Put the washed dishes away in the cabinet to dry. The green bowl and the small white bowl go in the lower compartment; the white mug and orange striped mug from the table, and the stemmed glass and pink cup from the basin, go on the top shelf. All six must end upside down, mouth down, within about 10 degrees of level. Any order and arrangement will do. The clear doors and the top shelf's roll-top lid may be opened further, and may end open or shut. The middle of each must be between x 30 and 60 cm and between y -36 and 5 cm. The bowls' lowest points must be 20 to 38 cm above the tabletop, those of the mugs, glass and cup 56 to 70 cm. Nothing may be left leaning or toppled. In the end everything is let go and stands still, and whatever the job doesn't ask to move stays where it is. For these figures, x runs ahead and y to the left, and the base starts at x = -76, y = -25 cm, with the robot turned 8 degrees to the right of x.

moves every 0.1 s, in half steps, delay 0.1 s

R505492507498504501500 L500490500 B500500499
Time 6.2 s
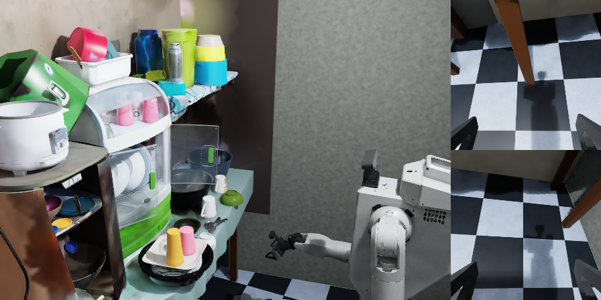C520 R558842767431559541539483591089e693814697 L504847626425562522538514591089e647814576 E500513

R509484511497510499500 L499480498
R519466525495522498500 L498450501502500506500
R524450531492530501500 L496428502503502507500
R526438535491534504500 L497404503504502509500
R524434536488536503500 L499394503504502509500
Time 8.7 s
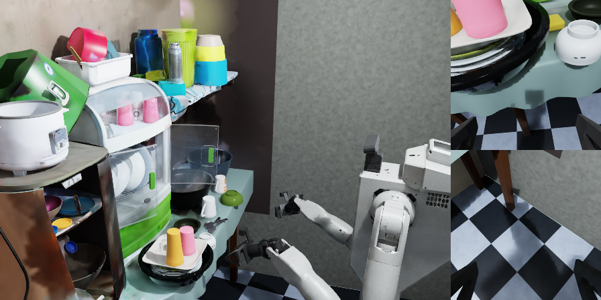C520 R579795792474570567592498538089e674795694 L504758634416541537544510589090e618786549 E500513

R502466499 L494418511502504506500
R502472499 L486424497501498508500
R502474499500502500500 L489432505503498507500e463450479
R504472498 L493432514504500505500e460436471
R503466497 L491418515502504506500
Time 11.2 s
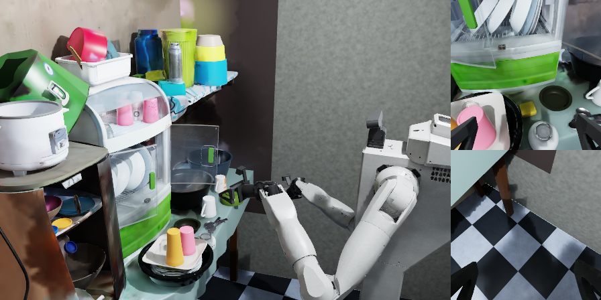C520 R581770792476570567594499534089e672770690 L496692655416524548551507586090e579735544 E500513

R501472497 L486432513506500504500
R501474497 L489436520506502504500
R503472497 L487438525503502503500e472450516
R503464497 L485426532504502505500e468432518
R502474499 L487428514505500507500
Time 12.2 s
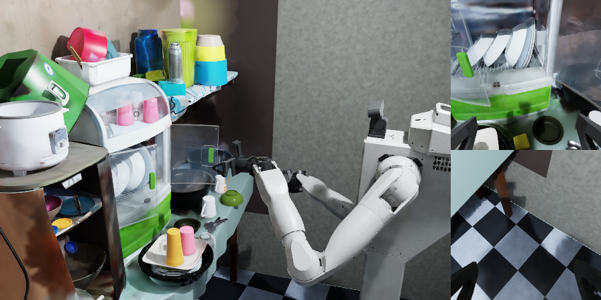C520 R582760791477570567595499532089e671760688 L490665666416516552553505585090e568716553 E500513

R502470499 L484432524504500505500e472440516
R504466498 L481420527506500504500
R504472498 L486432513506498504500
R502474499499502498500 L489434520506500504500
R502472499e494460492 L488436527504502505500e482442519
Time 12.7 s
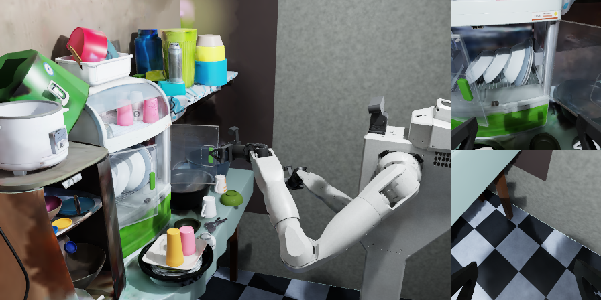C520 R583754791478570568595499532089e670755687 L487650671416512552553503585090e562706559 E500513

R500464496 L484426533504502505500e475438528
R501470497 L487430516504500505500
R502472499 L487424514507500506500
R504470500 L487430525506502504500
R504464498498500501500 L484428535503502503500
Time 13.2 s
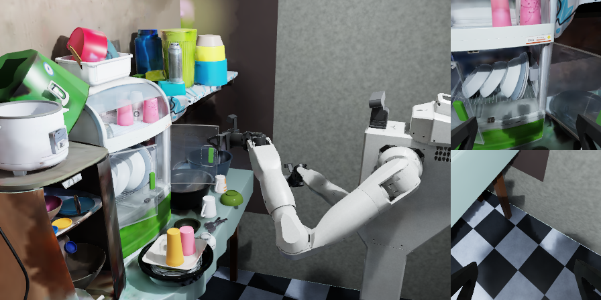C520 R583750791478570568595499531089e670750686 L484639676416509554554503584090e558697563 E500513

R502472499e495476493 L490440522
R502472499 L491430519507502506500e485448515
R501470497 L487430525507502506500e481446521
R501464497500502500500 L482430525
R503460497 L484416524506500504500
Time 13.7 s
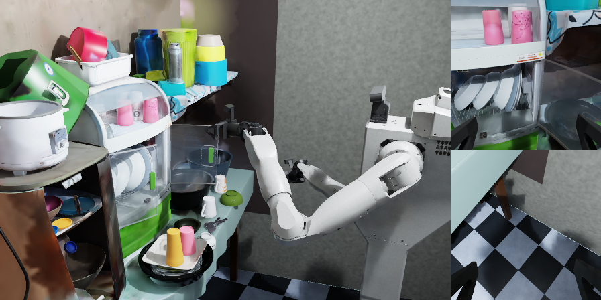C520 R584745791479570568595500530089e670744685 L481629683417506556556502583090e555687569 E500513

R502454495 L487410531507502506500
R503450497500500500500 L488422527507502506500
R504448498500502500500 L488436523504502505500
R502456499 L493452514
R501464497 L493466509
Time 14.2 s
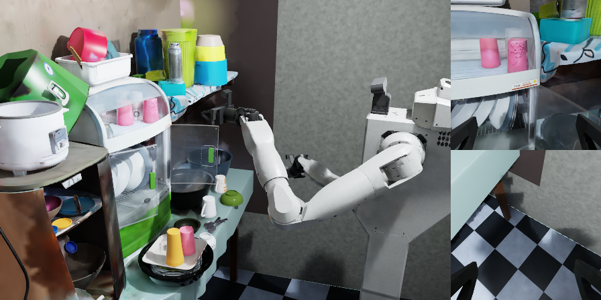C520 R585737790480571568596500528089e669736683 L478614689418502558558501582090e553676574 E500513

R499478498 L498478505
R500486500 L499486503
R500492500 L498490501
R502494499 L498492501
R502494499 L500494500
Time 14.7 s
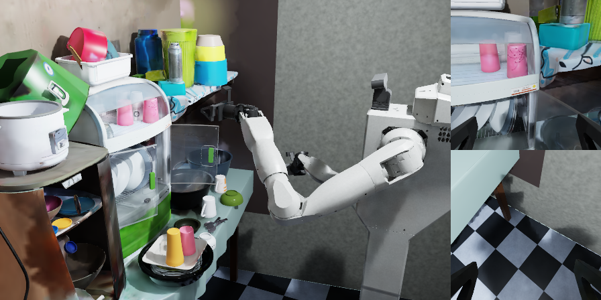C520 R585734790480571568596500528089e668732683 L478611690418501558558501582090e552672575 E499517

R500496500 L500496500
L500496500
L500496500
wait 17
E465612
E465612
E482568
E499514
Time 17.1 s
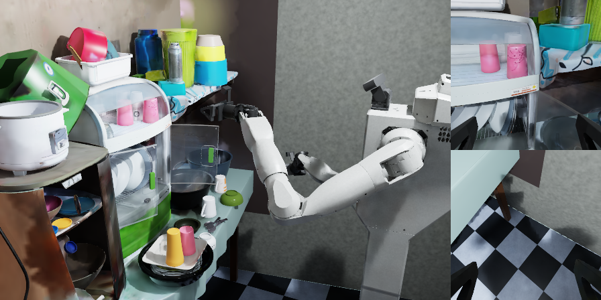C520 R585734790480571568596500528089e668732683 L478610690418501558558501582090e552672575 E493533

hold
B505501502
B509502503
B514504504
B517505504
B519506505
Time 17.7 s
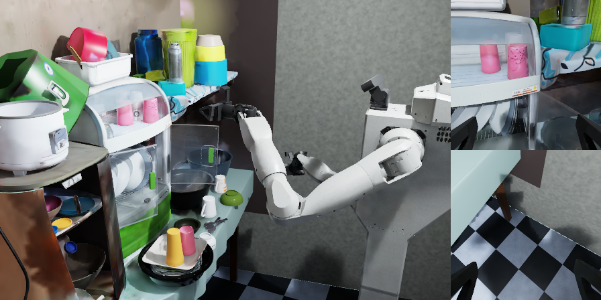C520 R583734790480571568596500529089e667732683 L476610690418501557557501582090e551672576 E493536

B519507505
B519507506
B519507506
B519506506
B519506505
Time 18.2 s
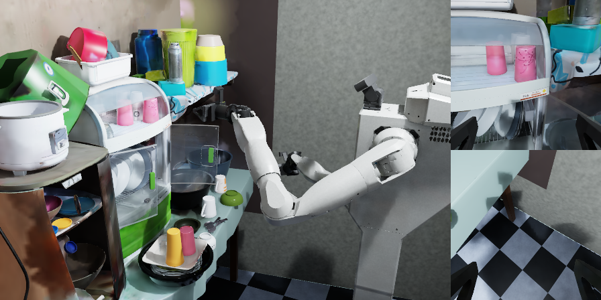C520 R574734790479571567595500530089e660732684 L469610688417501556556501583090e546672575 E493536

B519506505
B519506505
B519507506
B519507506
B519507506
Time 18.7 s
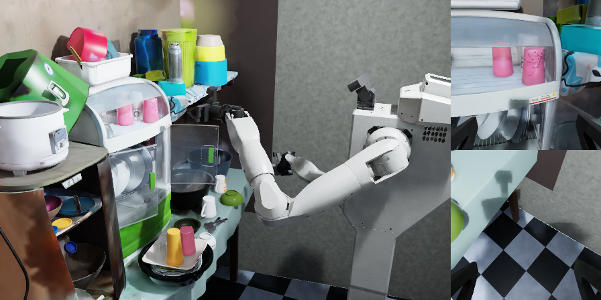C520 R566734789478571567595500531089e653732684 L462610686416501555555501584090e540672574 E493536

B519507505
B519506505
B518506505
B518506505
B518506506
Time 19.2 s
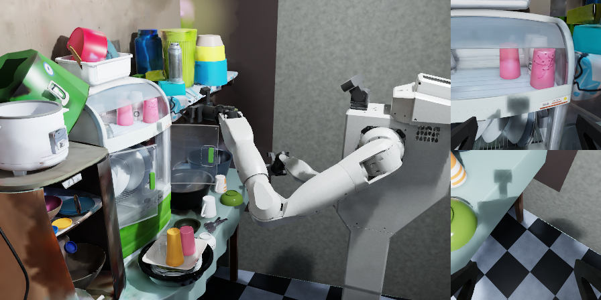C520 R558734788477571567594500533089e646732685 L455610684416501554554501584090e535672572 E493536

B519507506
B519507506
B519507506
B519507505
B519506505
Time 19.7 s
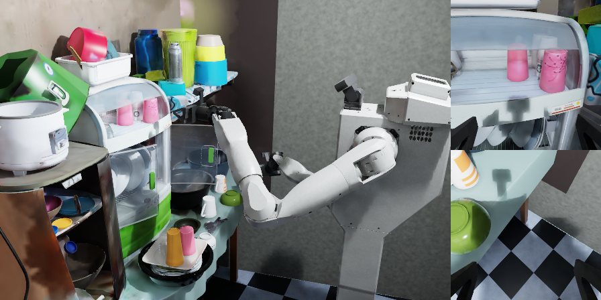C520 R549734787476571566594500534089e639732685 L449610681415501552552501585090e530672571 E493536

B519506505
B519506505
B519506506
B519507505
B519507505
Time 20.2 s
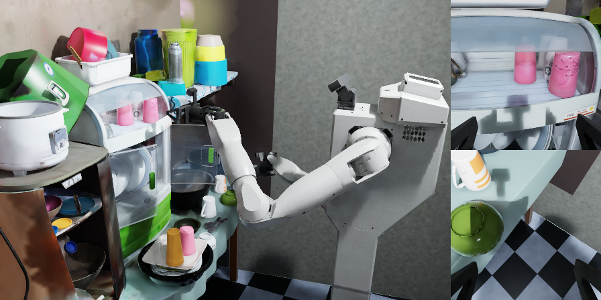C520 R541734786475571566594500535089e633732685 L442610679414501551551501586090e525672570 E493536

B519507506
B519506505
B519506505
B519506506
B519506506
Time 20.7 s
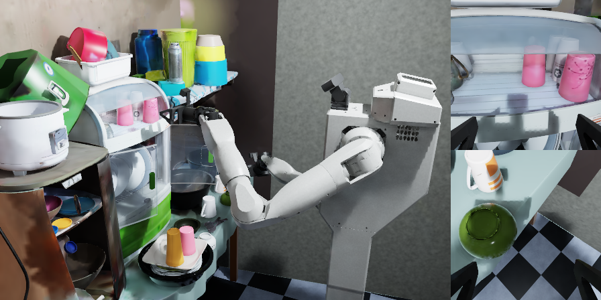C520 R533734785474571566593500537089e626732685 L435610676413501550550501587090e520672568 E493536

B519507506
B519507505
B519507505
B519506505
B519506506
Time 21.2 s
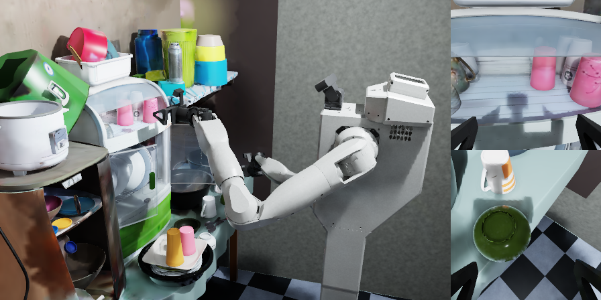C520 R524734784473571565592500538089e619732685 L428610673413501549549501587089e514672567 E493536

B519506506
B519506506
B519507505
B518507505
B518507505
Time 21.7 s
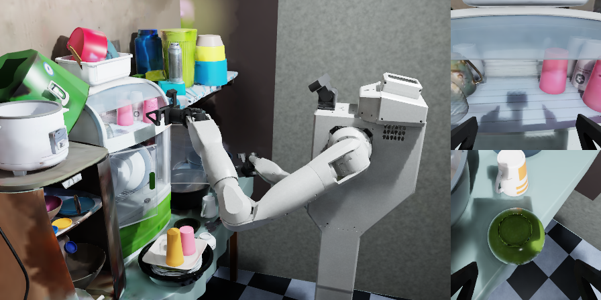C520 R516734782472571565592500539089e612732685 L422610671412501548548501588089e509672565 E493536

B514505504
B509503502
B505502501
hold
hold
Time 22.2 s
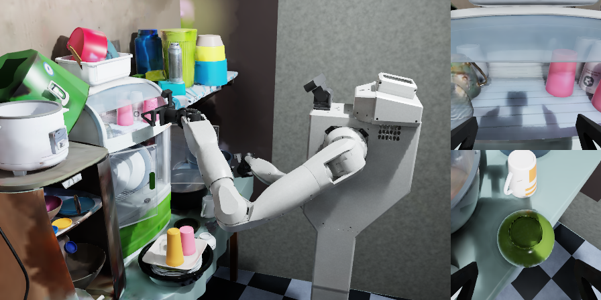C520 R511734781472571565592500540089e608733686 L418610669412501547547501588089e506672565 E493536

hold
R498506505503498501500 L491498504
R496512510505496502500 L484496509
R494528526513492505500 L464498517
R493548535518490506500e555508542 L451492527
R499560544519488505500e561506546 L443492530502500499500
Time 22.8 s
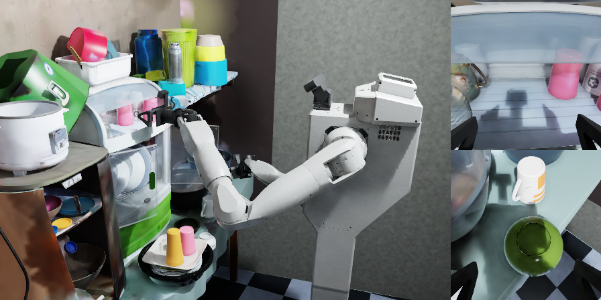C520 R507737784463564568588502547089e614733691 L411612671412501547547501588089e505670568 E493536

R499560544518490506500 L441490531
R492558538518488507500 L441490531
R494554544520488507500 L441490531
R495550541518488506500 L452484525
R495546535513490505500 L459478521e489478541
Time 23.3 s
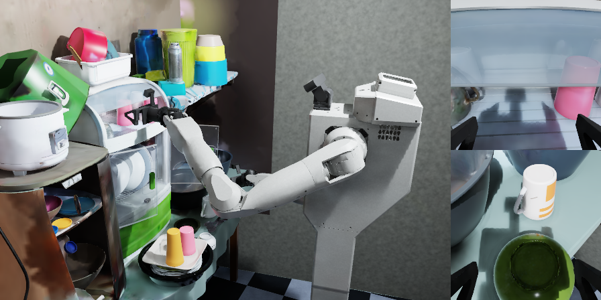C520 R505750793452551572584502554089e624734701 L398612677412502547547500588089e501665576 E493536

R495536528511492506500 L470474517e493482535
R495530524510494504500 L478478516
R494526518508496503500 L481478512
R496524517 L480476509
R495518513 L480474510
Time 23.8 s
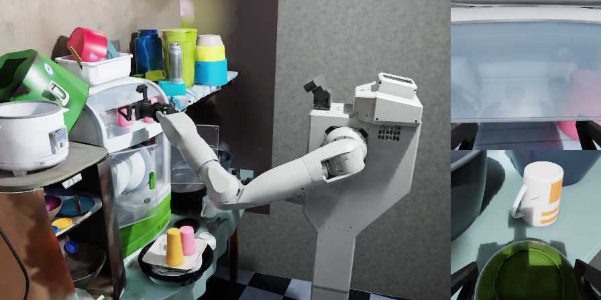C520 R503759798446543572581501559089e628733708 L390608681412501547547500588089e499661583 E493536

R493512509 L482474510
R493504505 L490480506
R493498505 L492482506
R496500506 L492484506
R496504506 L490484508
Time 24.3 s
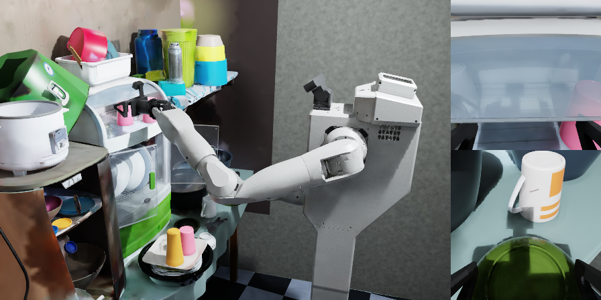C520 R503763800447544572581500559089e627733708 L387605682412501547547500589089e498657586 E493536

R496502506 L492484508
R495500504 L492484508
R497498503 L492484508
R497498503 L495486504
R499498503 L499486503
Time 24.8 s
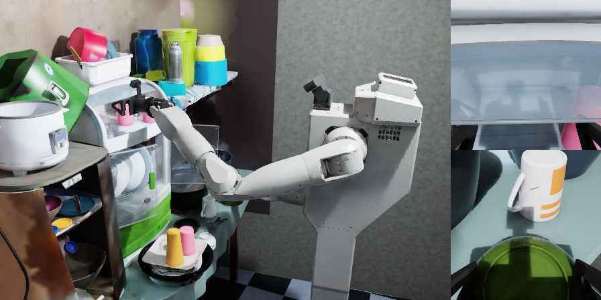C520 R503764800447544572581500559089e627733709 L384604683412502547547500589089e498655588 E493536

R499496503 L503486503
R499494503 L503488503
R498496501 L503486503
R498496501 L501488502
L501488502
L503488503
L503490501
L501492502
R500496500500498500466 L503502501
R500496500500498500466 L503514501
R501498502500500500480 L511522495
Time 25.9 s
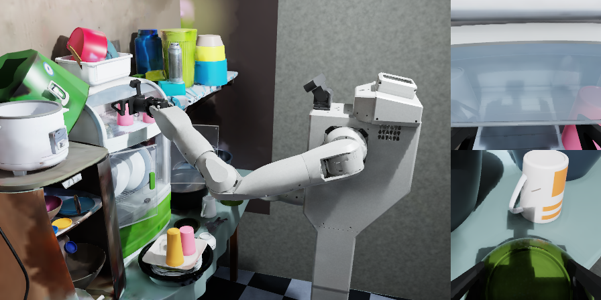C520 R502764801446543572580500560073e627733709 L384604683411502546546500589089e498655588 E493536

R502500499500500500486 L522530491
R501500497500500500486 L540534481
R502500499500500500486 L549536467
R500490494 L554544462
R500482489 L556544463
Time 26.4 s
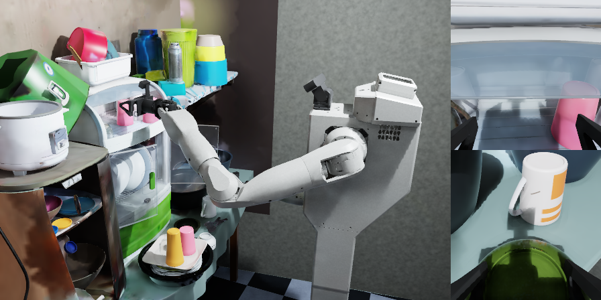C520 R502763801446542572580500560071e627733709 L396604681412498547547500588089e500662582 E493536

R500470470 L555550466e525558461
R500458454501496502490 L555554466498496494500e529560466
R502464438500492500490 L552566469498494494500
R506470437500492500490 L553574476493496494500
R507470439500494500490 L547574472495494493500
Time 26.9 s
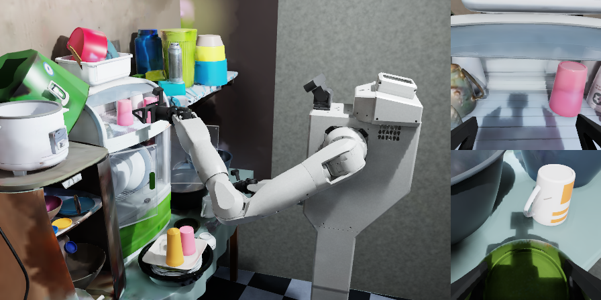C520 R501756792443542571578500563071e630734706 L409610674411498545545499589089e505673574 E493536

R504468438500494500490 L543572469496492495500
R503468436500492500490 L543576473496494495500
R504470438501492502490 L541580474495494493500
R508472440500492500490 L535582475495492493500
R505472439500492500490 L535582479496492495500e547562487
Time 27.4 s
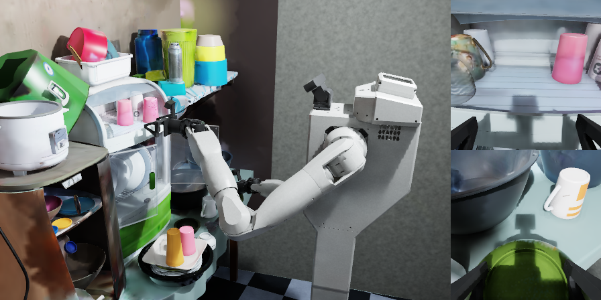C520 R502749776438542566573500568071e636734701 L420623668408500539539500592089e512684567 E493536

R502470438500490500490 L535582479498492494500e550566494
R502470436501490502490 L535588481497492493500
R500472439501490502490 L540592492495494493500
R500472439500490500490 L538586486496492495500e558562498
R496472439500490500490e510498476 L535584481498492494500e564568508
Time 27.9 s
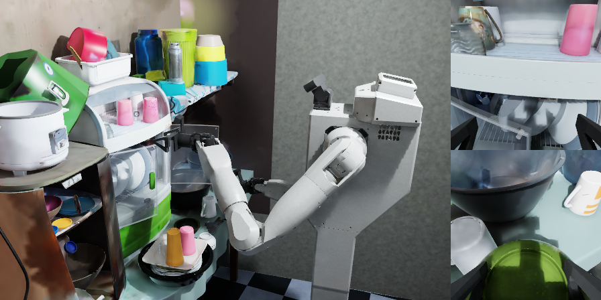C520 R502744761433543560567501574070e641734697 L429637663405500532532500595089e521696565 E493536

R492468440501490502490e506498478 L534590483499492492500
R482470441500488500490 L541594494496492491500
R475470441500488500490 L537588489495492493500e570560512
R470468450501488502490 L537580485496492495500e580566521
R466468449501488502490 L540588486497490493500
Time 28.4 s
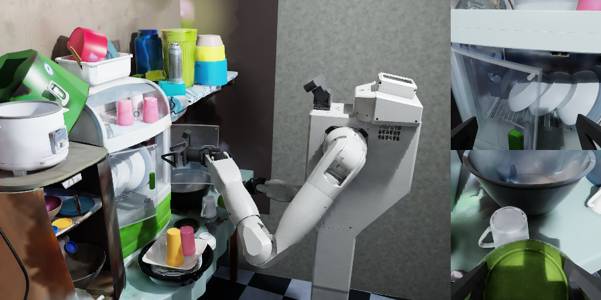C520 R499739745428544553559500581070e642734694 L436652658403501524524500597089e535709566 E493536

R461466449501488502490 L543598495496492491500
R462466451501488502490 L540588492497492493500e586554518
R460466452501488502490 L536578483498490494500e595556530
R458466452501488502490 L540586486500490494500e597554531
R455464454502488504490 L546598500498496490500
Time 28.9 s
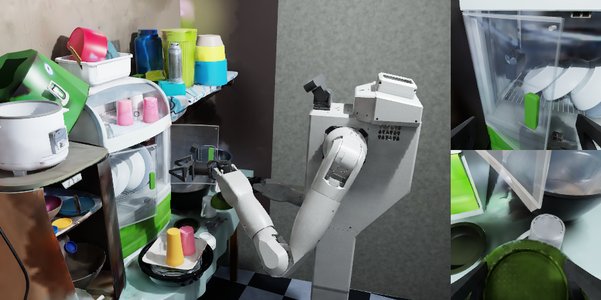C520 R490734732422544545550500587070e637735694 L443667653401501514514500599089e552722571 E493536

R454464457502488504490 L541592489499492492500
R453466461501488502490 L538580482498490494500e591534520
R453466461500488500490 L536576483498490494500e601534534
R450462463499490503490 L543586489501492491500
R448460463499490503490 L550594501500496489500
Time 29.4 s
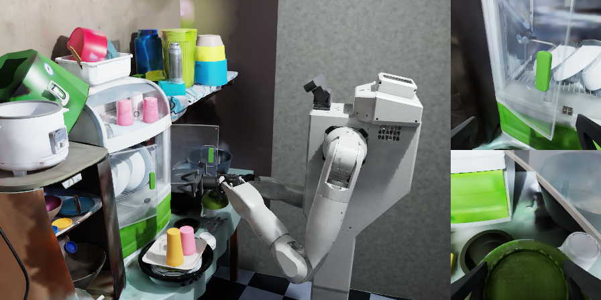C520 R479727721418543537540500591070e627735695 L451683650400503506506499600089e571730576 E493536

R448460463499488503490e447492524 L542584487497492493500e597518524
R448460463501488502490e447490529 L537576476496490495500e604518537
R447458468503488501490 L545584488499490492500e608514539
R450460473501490502490 L555594501500494489500
R450460469501490502490 L548588491499494492500
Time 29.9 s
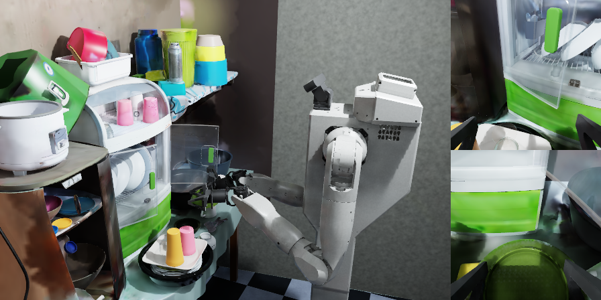C520 R465719711414543527530500595070e614733698 L462701648400506499499498600089e593734582 E493536

R450462463501490502490 L543578484498492494500e588500519
R447462457498490501490 L542580480496492495500e595496530
R447460462498490501490e442482516 L548586486499494492500
R447458462499492503490e442480522 L549586499500498489500
R447458468502492504490 L538574488497496493500e566490512
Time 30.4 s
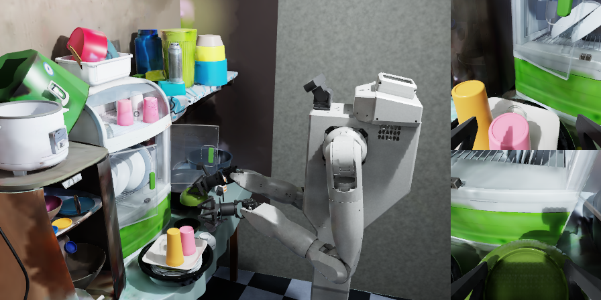C520 R454713701412544519522501598070e602731699 L470714645400506493493498600089e608735586 E493536

R452462479501494502490 L528562484498494494500e555490512
R472474490e467486505 L521542493500498494500e523494493
R473476483499496503490 L523540503500502494500
R472476479 L516540491
R468476481500496500490 L513542484497496497500e523494497
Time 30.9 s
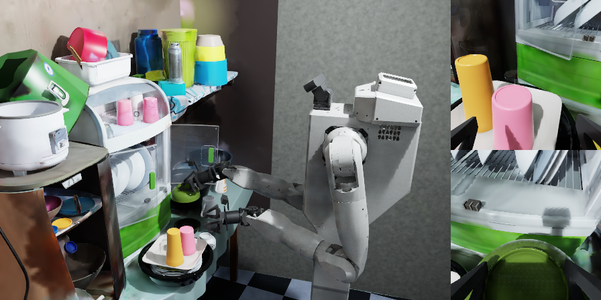C520 R446707697411542516518500598070e592727702 L474723643401507491491498600089e615734586 E493536

R479480487e474484520 L514536492498498494500e520494500
R482474493e477484527 L513532495498500494500
R482476499 L509528496
R485482506 L509526496
R487484501501498502490 L508524499
